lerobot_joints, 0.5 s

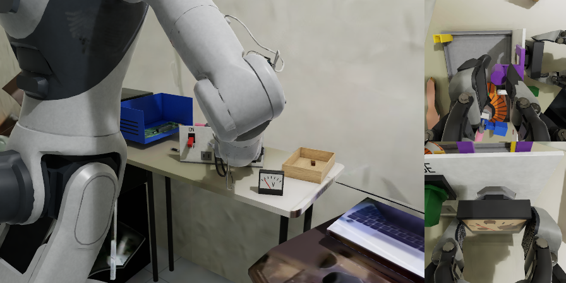R joints -104 -39 63 -106 -55 6 -5, 362 -205 64, 81 42 -41, 46 -89 -1, 69. L joints -16 -102 34 -68 -26 7 -33, 425 -175 170, 20 -37 -91, -89 -46 0, 16. Camera -517 -756 445, 75 58 -32, 61 -79 0
{"right_j1.pos": -103.6, "right_j2.pos": -39.1, "right_j3.pos": 62.8, "right_j4.pos": -105.9, "right_j5.pos": -54.9, "right_j6.pos": 6.3, "right_j7.pos": -4.6, "right_grip.pos": 58, "left_j1.pos": -16.4, "left_j2.pos": -101.8, "left_j3.pos": 34.3, "left_j4.pos": -68.0, "left_j5.pos": -26.4, "left_j6.pos": 6.9, "left_j7.pos": -33.5, "left_grip.pos": 13}

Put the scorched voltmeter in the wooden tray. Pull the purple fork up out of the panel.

{"right_j1.pos": -112.6, "right_j2.pos": -28.8, "right_j3.pos": 71.4, "right_j4.pos": -115.2, "right_j5.pos": -45.3, "right_j6.pos": 10.7, "right_j7.pos": 1.7, "right_grip.pos": 24, "left_j1.pos": -16.4, "left_j2.pos": -101.8, "left_j3.pos": 34.2, "left_j4.pos": -68.0, "left_j5.pos": -26.4, "left_j6.pos": 6.9, "left_j7.pos": -33.5, "left_grip.pos": 0}
